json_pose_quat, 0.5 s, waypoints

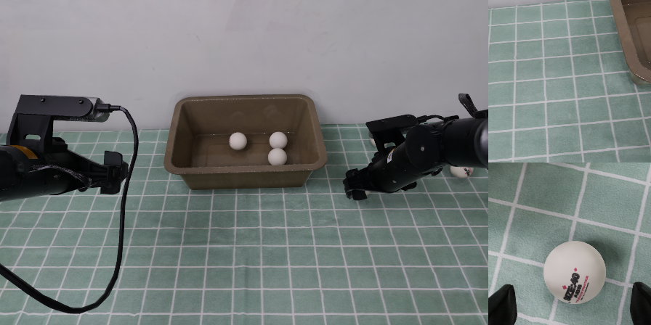R 429 -201 46, 41 9 -91, 23 -97 0, 65. L 355 258 191, 70 -8 -71, -11 -99 1, 99. Camera 10 22 557, 69 2 -72, 0 -100 -3
{"right": {"position": [0.429, -0.201, 0.046], "rotation": [0.024, -0.970, -0.113, -0.214], "gripper": 0.065}, "left": {"position": [0.355, 0.258, 0.191], "rotation": [0.025, 0.923, -0.051, 0.380], "gripper": 0.099}}

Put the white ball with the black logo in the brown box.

{"right": {"position": [0.446, -0.197, 0.027], "rotation": [0.026, -0.968, -0.109, -0.224], "gripper": 0.061}, "left": {"gripper": 0.100}}
